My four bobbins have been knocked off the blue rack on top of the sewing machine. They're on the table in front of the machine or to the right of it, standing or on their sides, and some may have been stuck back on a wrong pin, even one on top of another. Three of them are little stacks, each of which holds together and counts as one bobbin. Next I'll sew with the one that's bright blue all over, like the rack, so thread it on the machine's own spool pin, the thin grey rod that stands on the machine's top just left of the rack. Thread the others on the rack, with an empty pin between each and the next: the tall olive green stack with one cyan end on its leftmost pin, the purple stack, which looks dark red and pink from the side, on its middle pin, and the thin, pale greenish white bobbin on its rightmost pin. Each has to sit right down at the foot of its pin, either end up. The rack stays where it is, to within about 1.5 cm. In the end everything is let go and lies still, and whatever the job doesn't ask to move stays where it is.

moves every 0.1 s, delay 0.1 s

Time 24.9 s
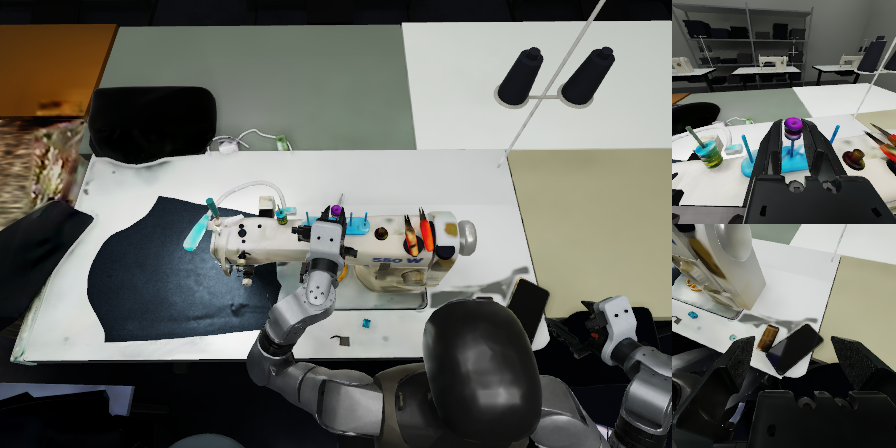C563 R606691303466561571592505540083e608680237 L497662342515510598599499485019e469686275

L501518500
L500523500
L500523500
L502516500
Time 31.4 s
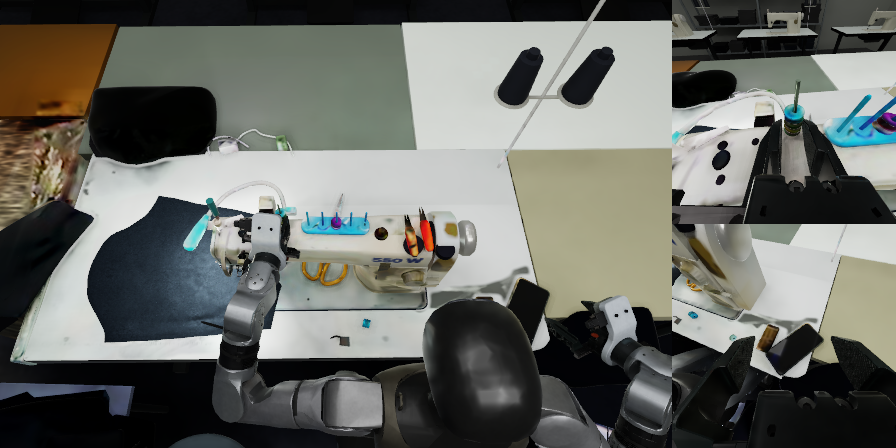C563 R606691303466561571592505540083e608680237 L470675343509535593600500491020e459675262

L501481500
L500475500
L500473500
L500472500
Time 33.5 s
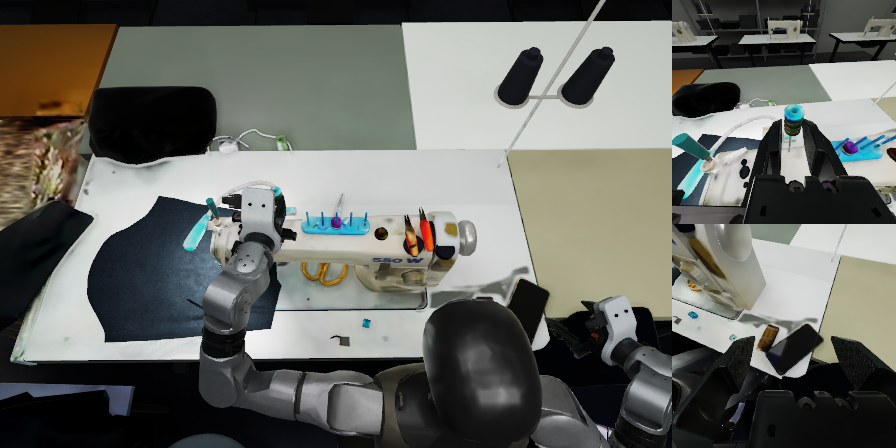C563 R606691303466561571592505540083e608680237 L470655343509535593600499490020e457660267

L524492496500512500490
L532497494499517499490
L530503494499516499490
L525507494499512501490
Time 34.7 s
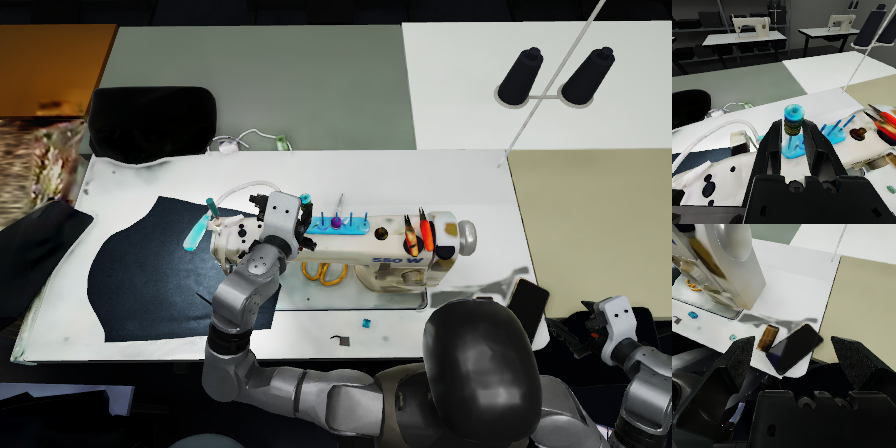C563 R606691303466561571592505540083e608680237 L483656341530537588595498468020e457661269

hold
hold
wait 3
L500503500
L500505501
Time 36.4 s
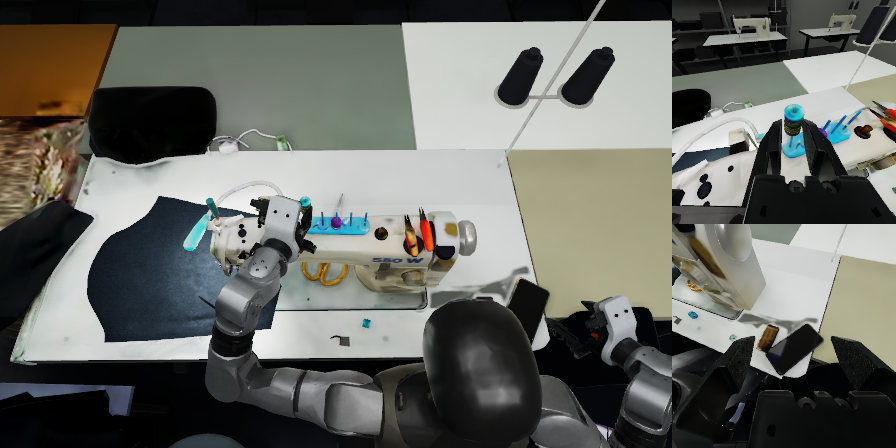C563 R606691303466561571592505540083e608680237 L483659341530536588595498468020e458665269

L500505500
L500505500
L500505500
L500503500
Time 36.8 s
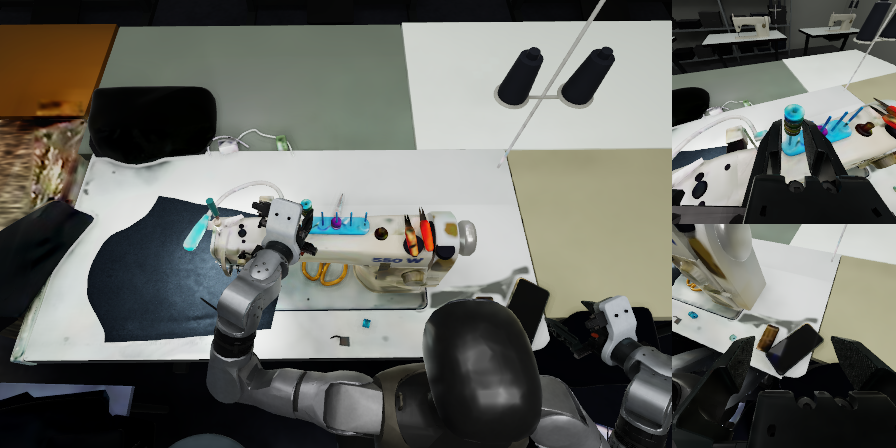C563 R606691303466561571592505540083e608680237 L483661341530536588595498468020e458666268

hold
hold
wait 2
L500509500
L500518500
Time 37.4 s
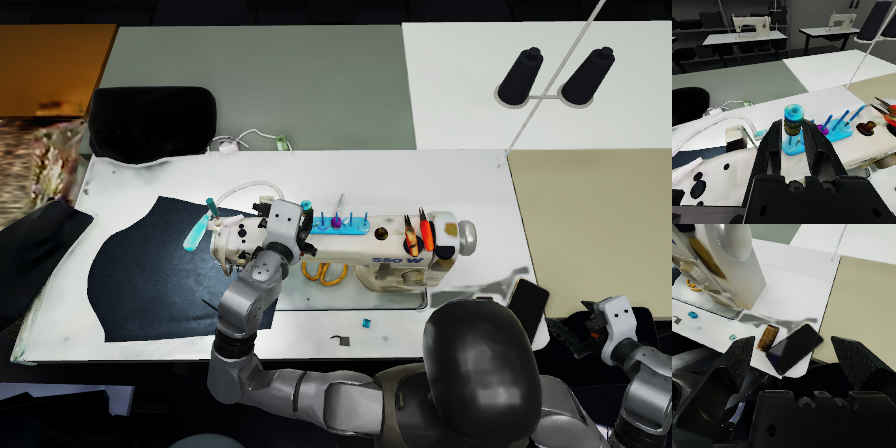C563 R606691303466561571592505540083e608680237 L483662341530536588595498469020e458668268

L500525501
L499524501
L499518501
L500512501
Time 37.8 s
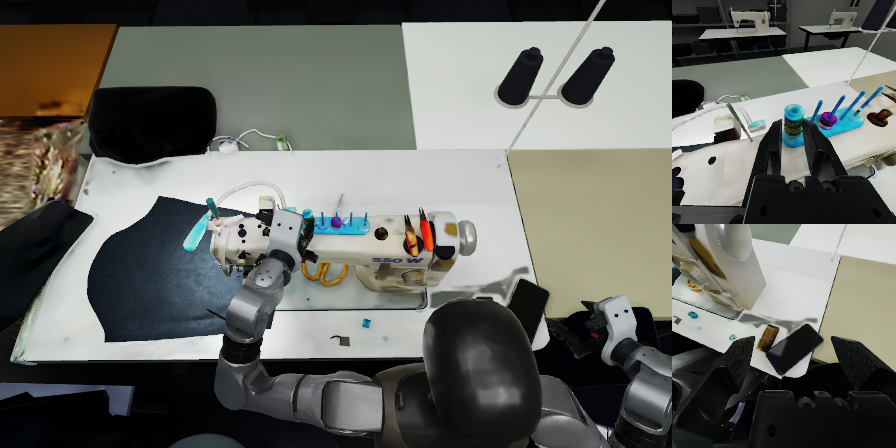C563 R606691303466561571592505540083e608680237 L483671341530536588595497469020e459674266

L501505501502501502514
L501504500501501501507
L501502500
L501502500
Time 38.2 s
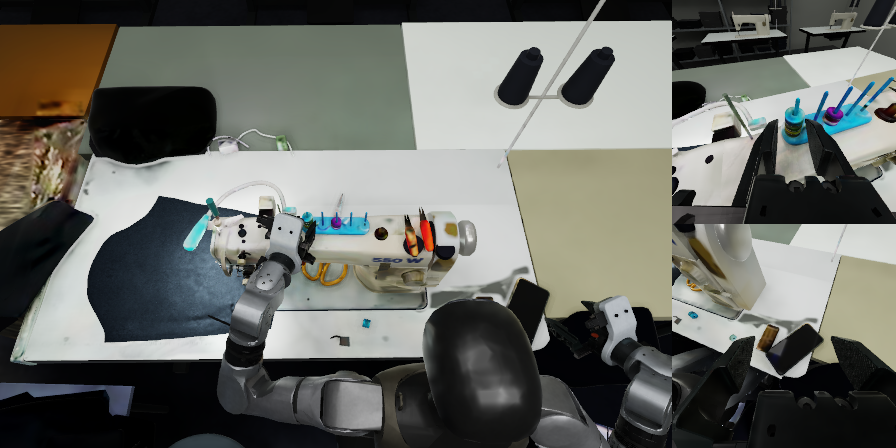C563 R606691303466561571592505540083e608680237 L483673341530535589595499469028e460676265

L502501500
L502502500
L502502499
hold
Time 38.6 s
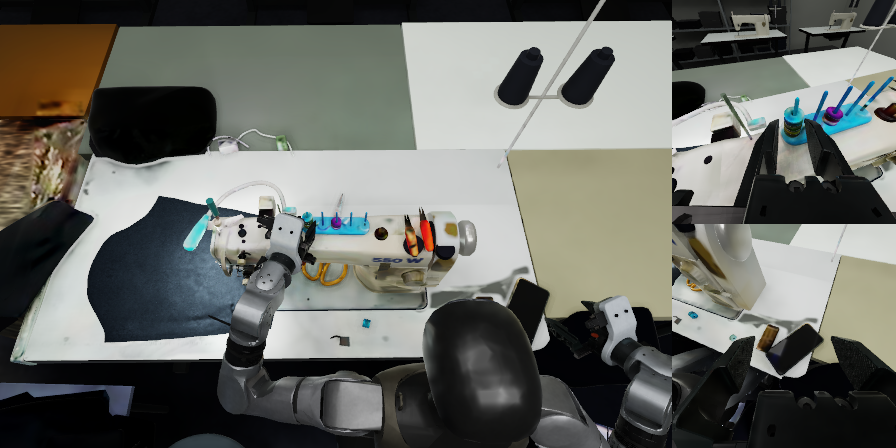C563 R606691303466561571592505540083e608680237 L483673341530535589595499468027e460676265

hold
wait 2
L496495490
L493490479
L497487472499503500500
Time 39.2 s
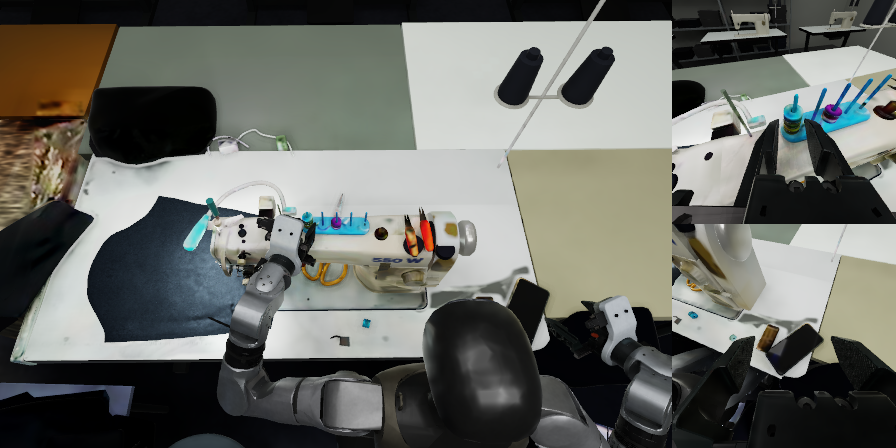C563 R606691303466561571592505540083e608680237 L483673341530535589595499468027e460677264

L503485470499507500500
L521496467496514500507
L534505465494520501507
L551519463491526502505e498495488
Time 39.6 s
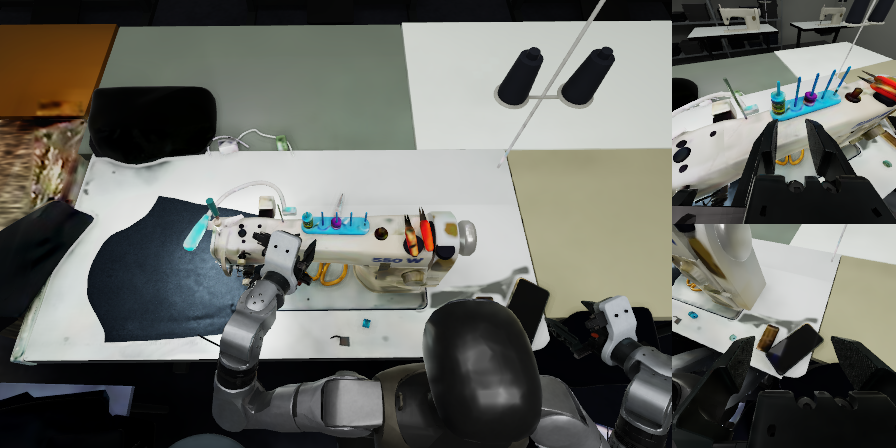C563 R606691303466561571592505540083e608680237 L486671329539539584591497459031e459675258

L559530463488530502500e498495492
L563538468487532504500
L563544474486533507500
L552549477485532513500
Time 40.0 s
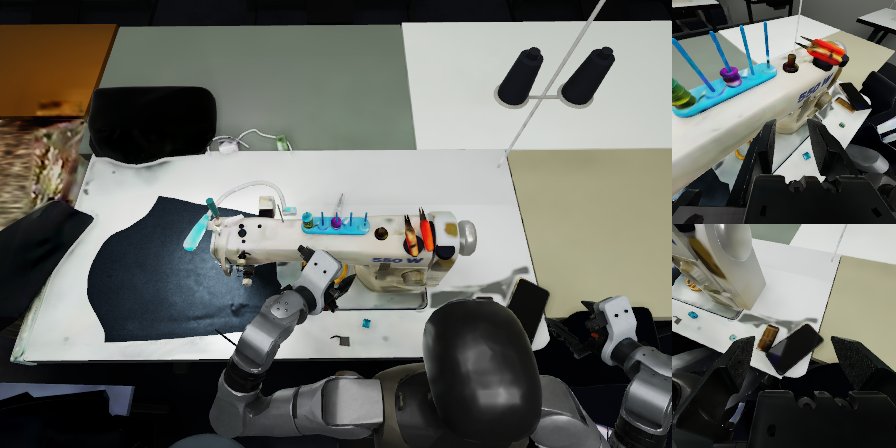C563 R606691303466561571592505540083e608680237 L506681317563550559571493430034e459673258

L543550477485531517500
L529549473486531524500
L520548469487532529500
L505552469489532535500
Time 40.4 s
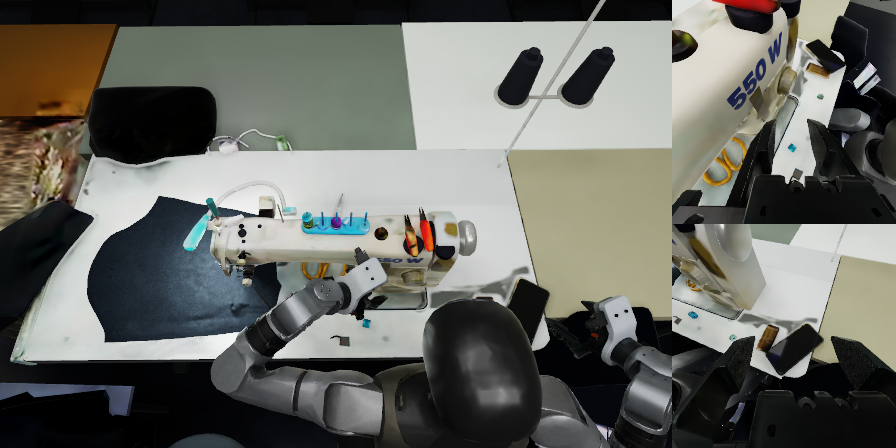C563 R606691303466561571592505540083e608680237 L522693311567570526540496408034e460668273

L495553471492532537500
L482552482498529539500e524488538
L475548491503527539500
L473543498506522536500
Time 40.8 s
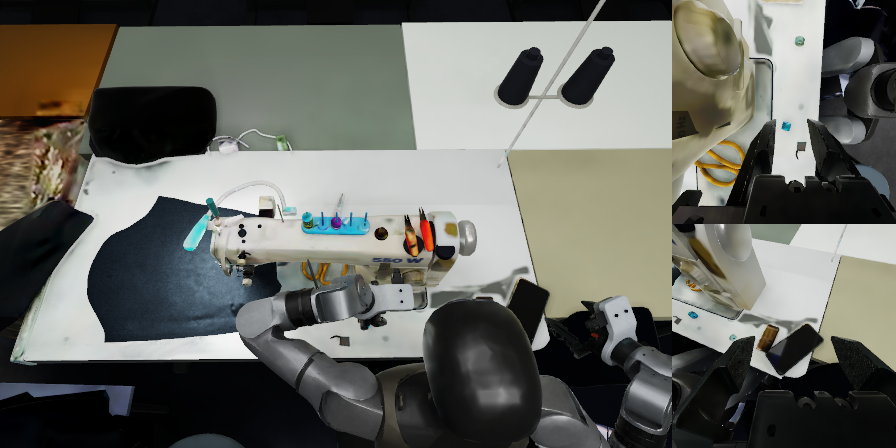C563 R606691303466561571592505540083e608680237 L521709303537593501502501400034e468665290

L474539501506518532500
L479530504505510522500
L485524505504505514500
L492513505503501506500
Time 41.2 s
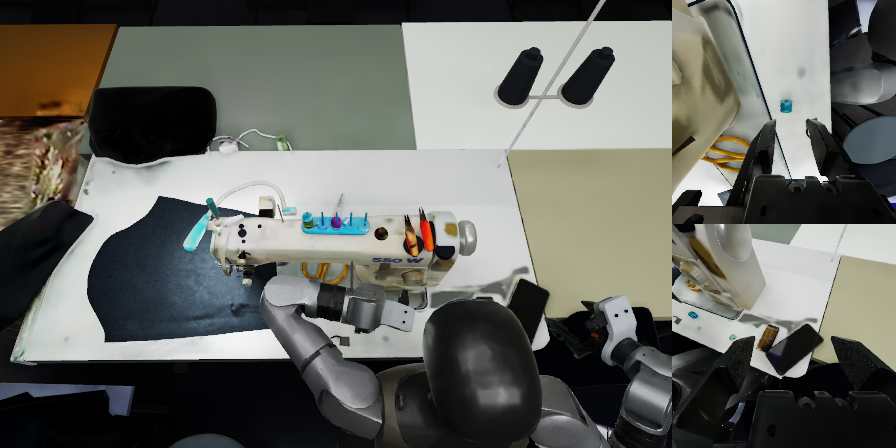C563 R606691303466561571592505540083e608680237 L514721302505600501480502402034e476663298

L497506504502501503500e504496504
L499501504e502494502
hold
hold
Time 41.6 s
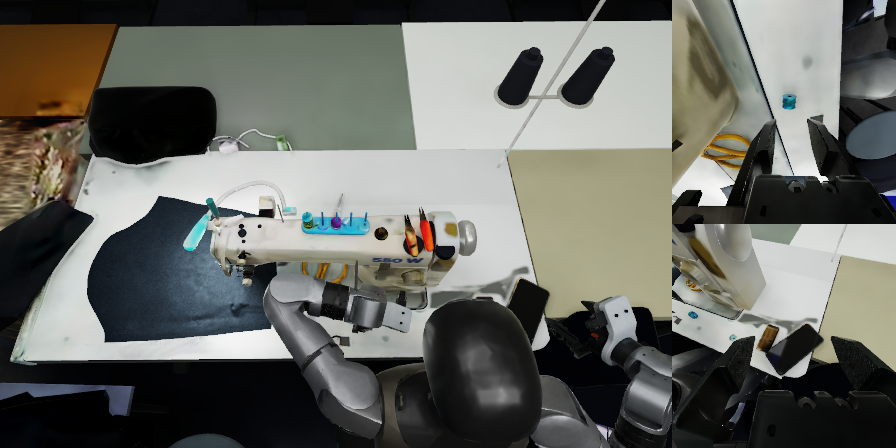C563 R606691303466561571592505540083e608680237 L513723303501600504479504402034e477663299

hold
hold
hold
hold
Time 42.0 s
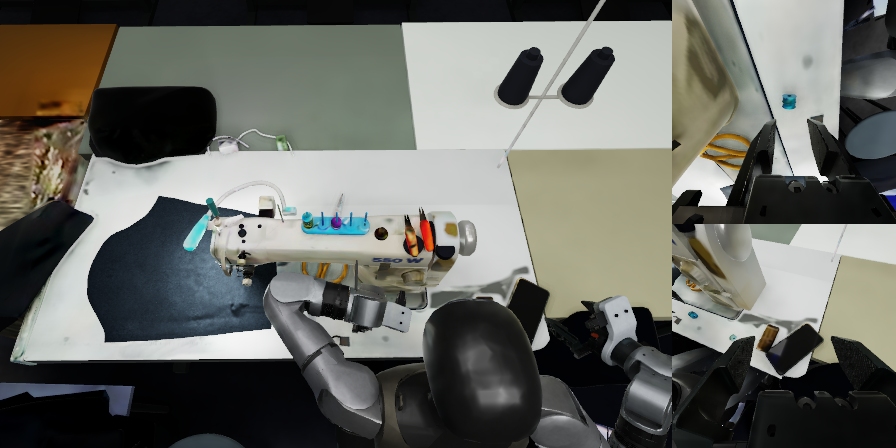C563 R606691303466561571592505540083e608680237 L513723303500600503479503402034e477663299

hold
hold
L503508500
L506516501500502500500
L507521501
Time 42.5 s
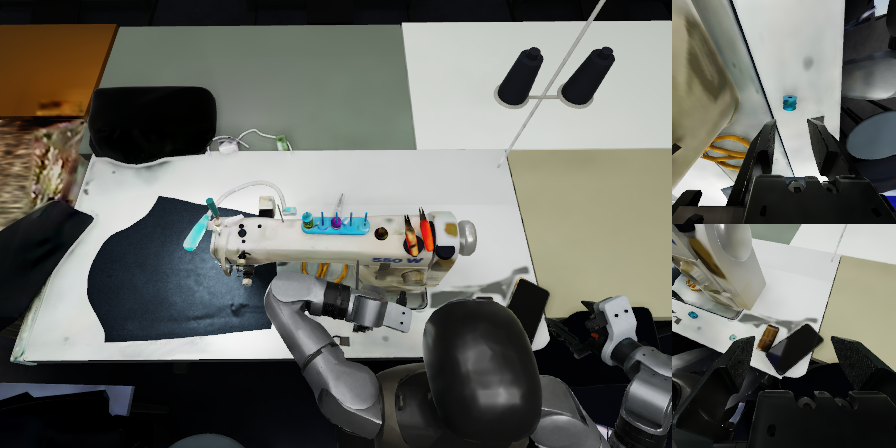C563 R606691303466561571592505540083e608680237 L514724303500600503479503402034e478664299

L506522503502502500500
L504518502
L502514502e505502502
L500510503e503498502
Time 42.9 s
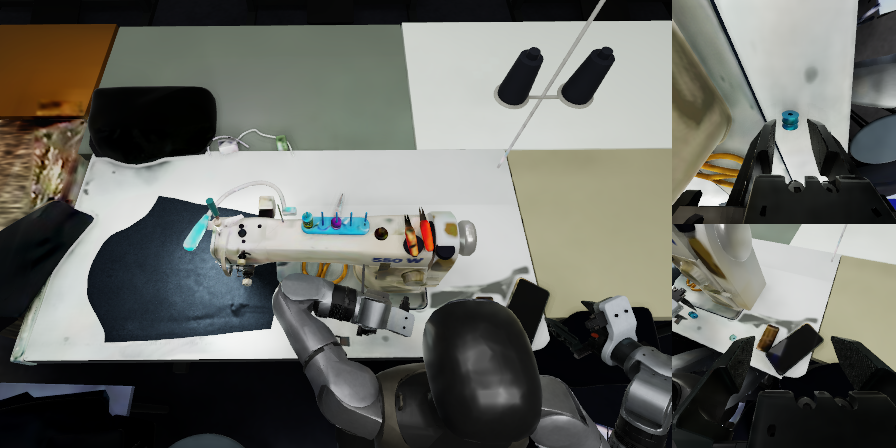C563 R606691303466561571592505540083e608680237 L516731304501600504476504403034e481668300

L500510498
L500507498499500500466
L500504498499500500466
L500502499499500500480
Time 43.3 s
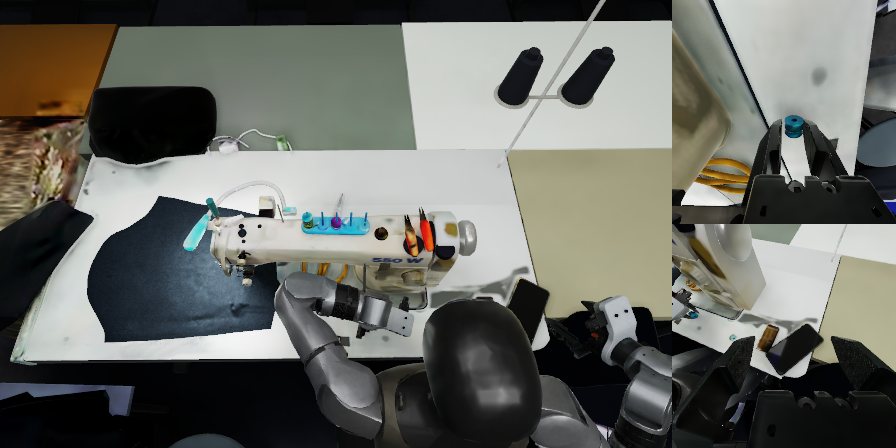C563 R606691303466561571592505540083e608680237 L516734304500600505476505403019e481667301

L500501498499500500482
L500501498499501500482
L500501498499501500482
L499489498
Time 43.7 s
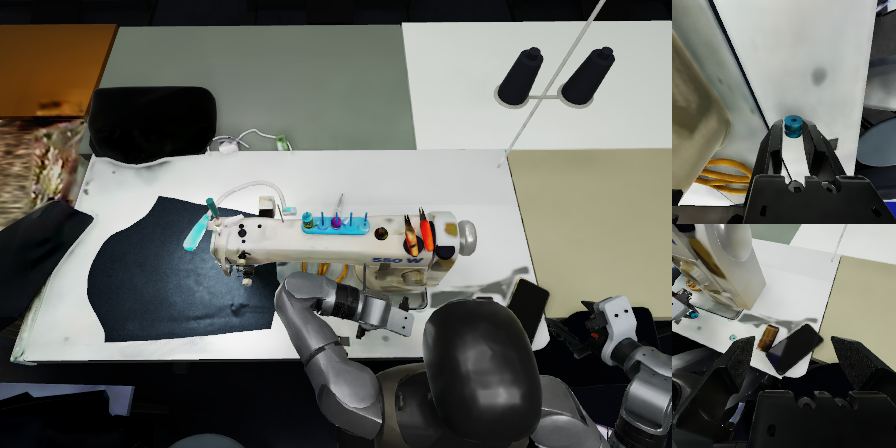C563 R606691303466561571592505540083e608680237 L516734304500600504476504403019e481667301

L500476498
L505471498501499496490
L511473498502498492490
L524477499504496483490
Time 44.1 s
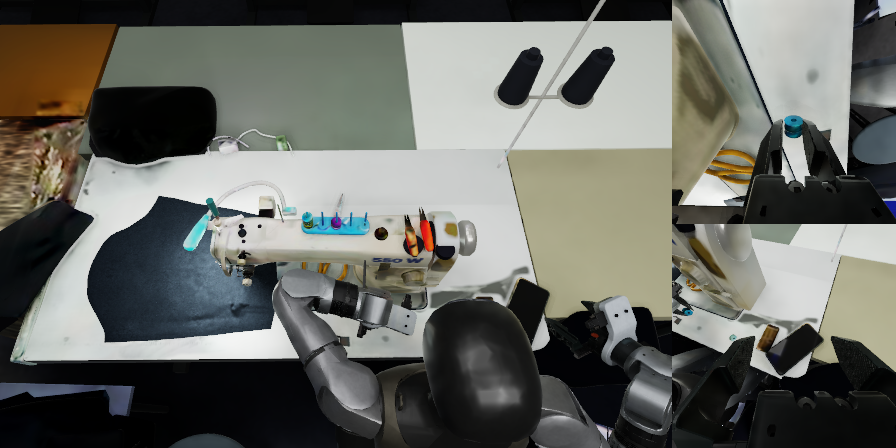C563 R606691303466561571592505540083e608680237 L517728304503600504476505403019e480664301

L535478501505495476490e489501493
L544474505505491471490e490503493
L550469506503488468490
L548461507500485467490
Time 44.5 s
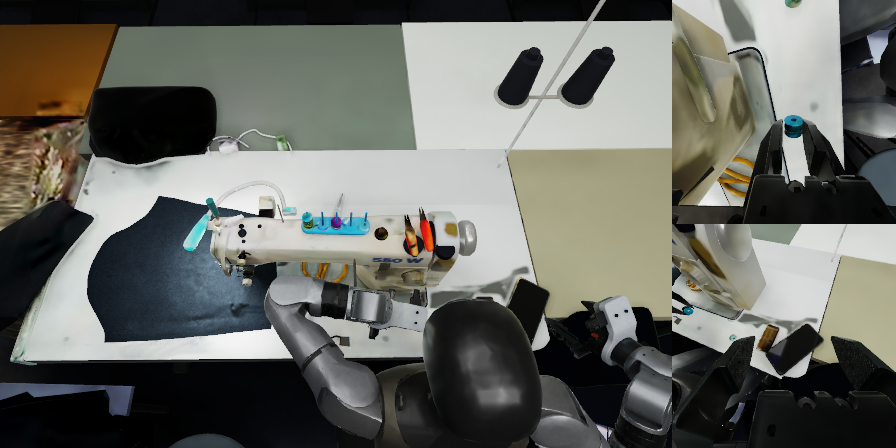C563 R606691303466561571592505540083e608680237 L526722304524597510484514402018e477665299

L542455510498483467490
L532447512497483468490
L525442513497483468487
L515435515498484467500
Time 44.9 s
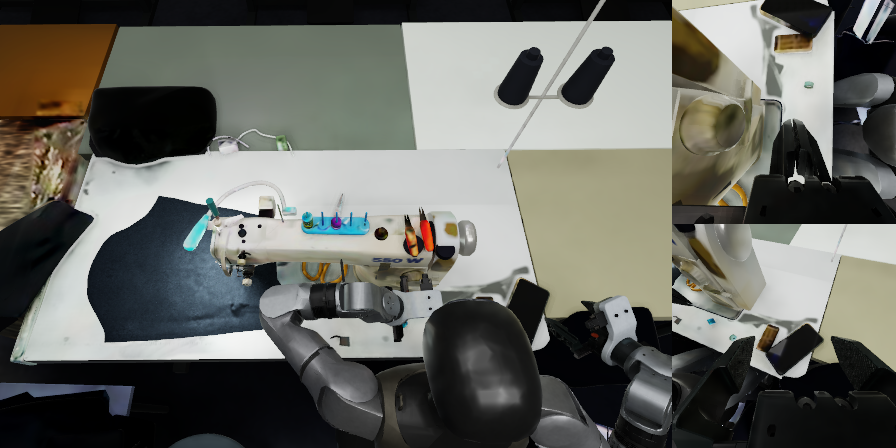C563 R606691303466561571592505540083e608680237 L542707307559579517512512401000e474669295

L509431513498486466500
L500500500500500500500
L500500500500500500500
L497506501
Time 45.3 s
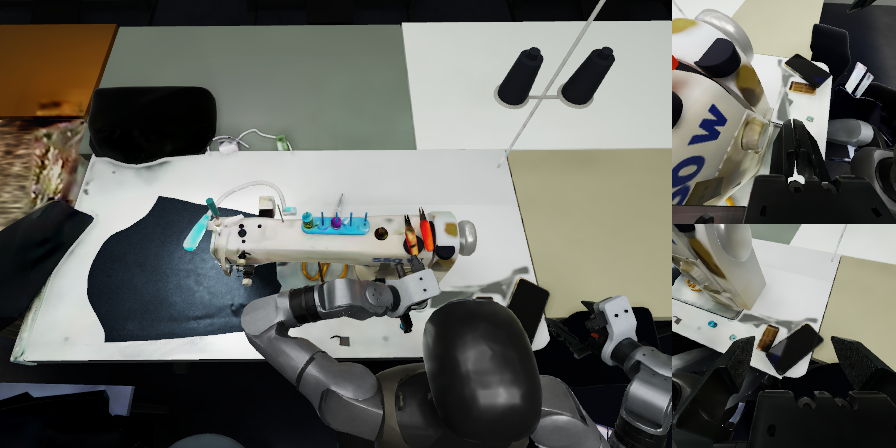C563 R606691303466561571592505540083e608680237 L545695309574564522525505403000e468667290

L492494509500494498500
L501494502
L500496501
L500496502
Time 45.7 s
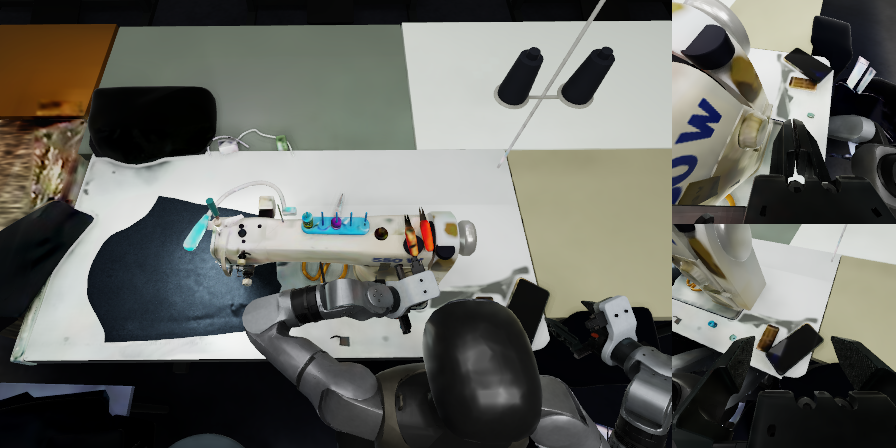C563 R606691303466561571592505540083e608680237 L544695309572565524527505404000e469668290

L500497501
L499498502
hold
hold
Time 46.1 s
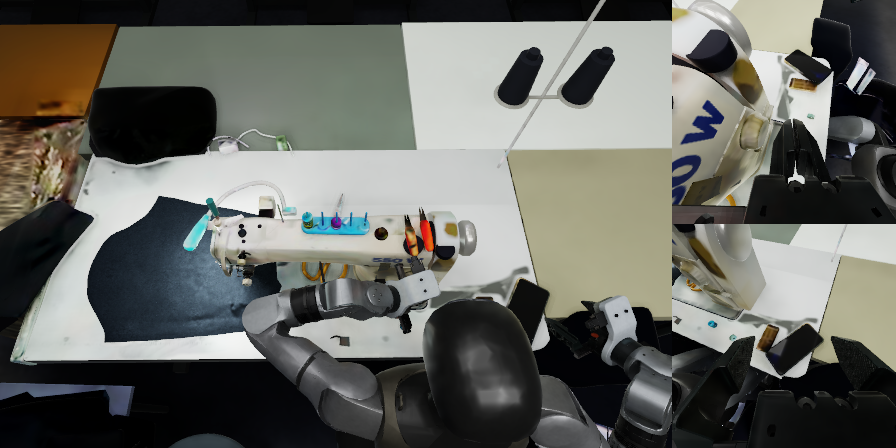C563 R606691303466561571592505540083e608680237 L544695310573564524527505404000e469668290

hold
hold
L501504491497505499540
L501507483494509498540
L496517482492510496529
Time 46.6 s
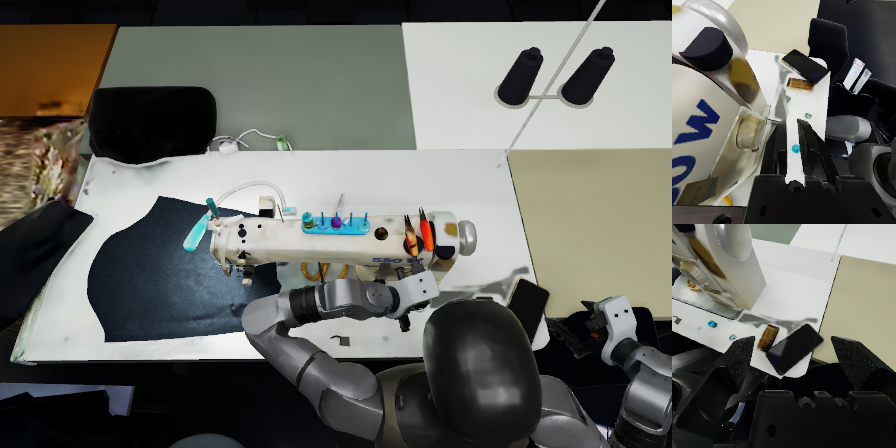C563 R606691303466561571592505540083e608680237 L544695308574564520525502403020e468668289

L491525482492510494510
L477537488497502492500
L467544492503497491500
L467545497509493491500
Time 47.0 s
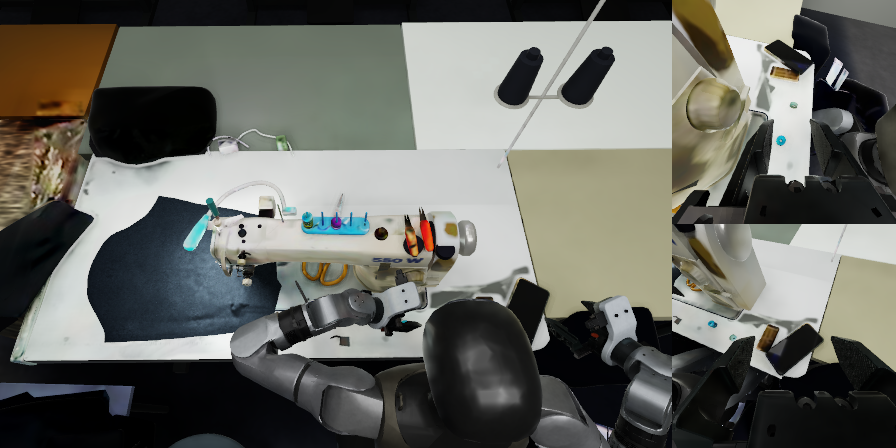C563 R606691303466561571592505540083e608680237 L538707302579560510521489403039e463673278

L477539499514493490500
L491530500511495492500
L502522500508498495500e508523485
L506511499504500497500e507517493
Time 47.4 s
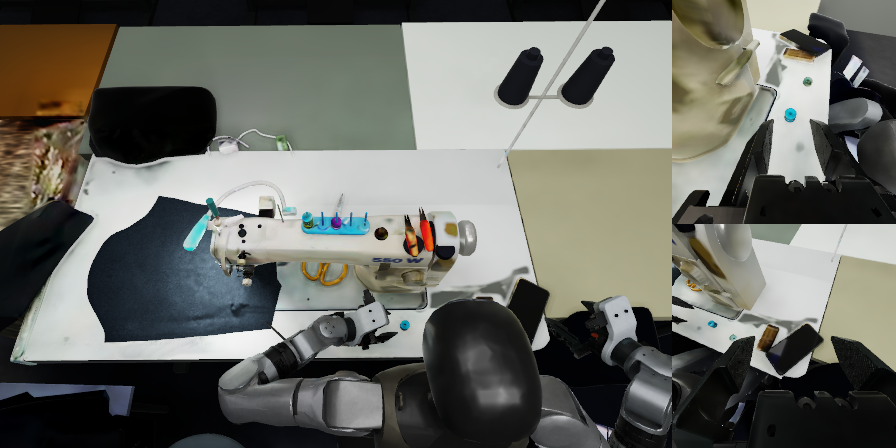C563 R606691303466561571592505540083e608680237 L530721302583550524530497405039e460676263

L503506497
L501501497
L503500496
L503499495
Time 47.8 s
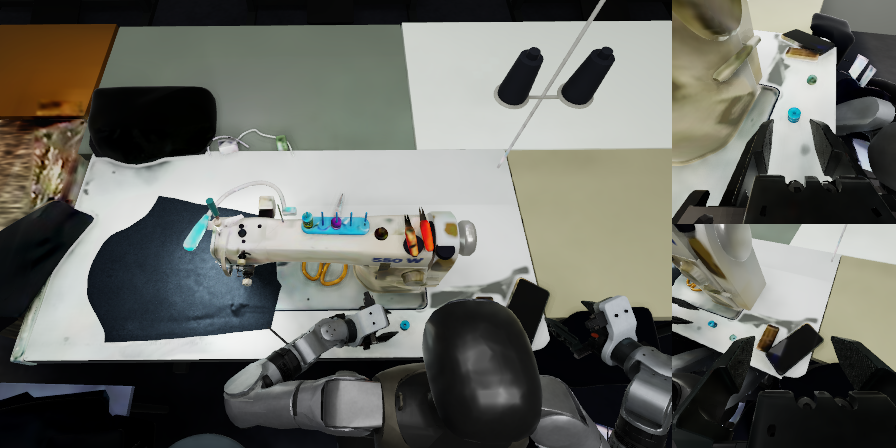C563 R606691303466561571592505540083e608680237 L530723303583549526530500405039e461680261

L503499495
L503499495
L502499497
L502500498
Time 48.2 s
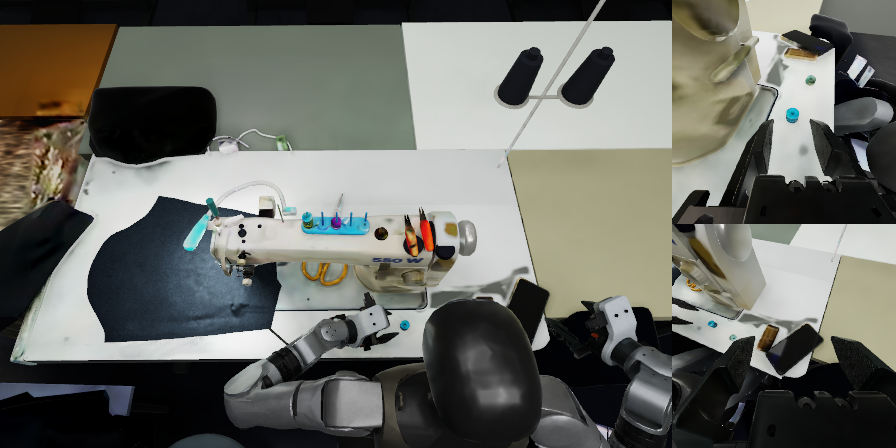C563 R606691303466561571592505540083e608680237 L531723302583549526530499405039e461680261

L501500498
hold
hold
hold
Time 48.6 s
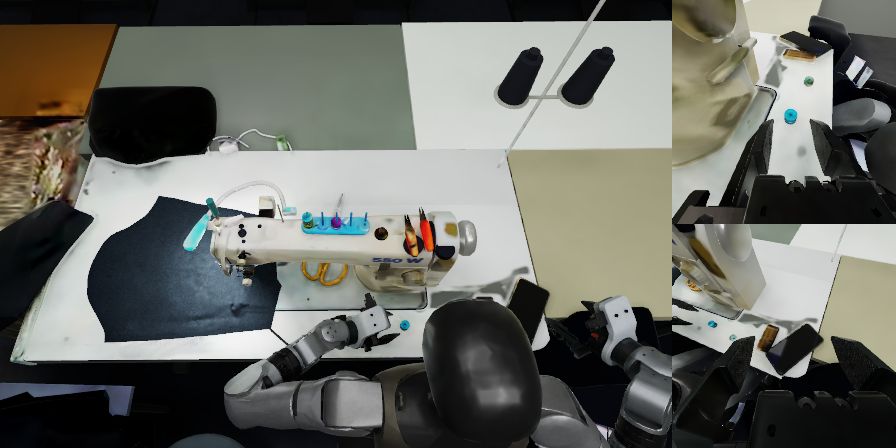C563 R606691303466561571592505540083e608680237 L531723302584548525530499404039e462680261

hold
L506508502499500501500
L512515504499500502500
L514522506499500503500
L513525505499500504500
L510521504499500504500
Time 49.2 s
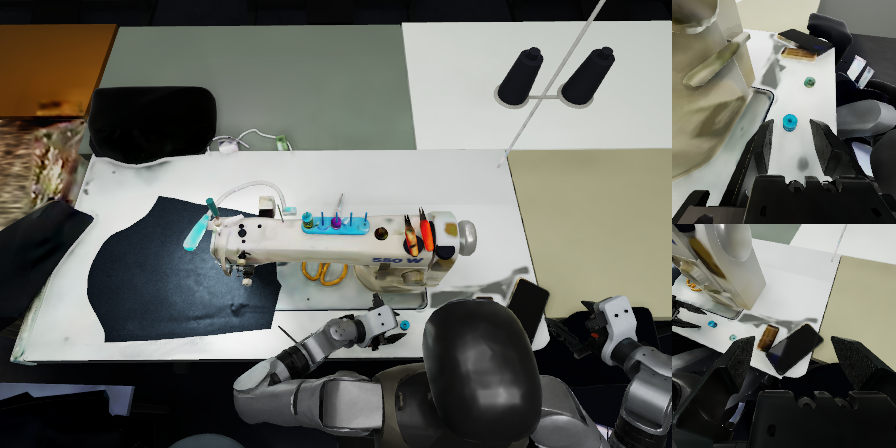C563 R606691303466561571592505540083e608680237 L536727303584548524528498404039e465685263

L506517503499500503500
L504513502
L504511503
L503506502500500501460
